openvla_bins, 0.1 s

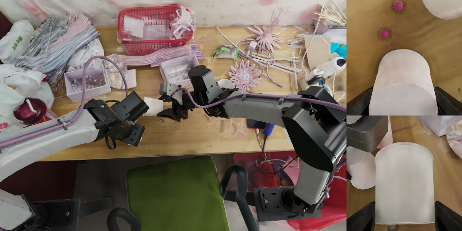R -42 -30 685, -89 17 42, 4 -89 46, 56. L -150 61 676, 3 21 98, 93 35 -10, 60. Camera 707, 3 -35 -94

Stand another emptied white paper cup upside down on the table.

131 129 128 117 137 135 144 128 128 128 128 128 128 144
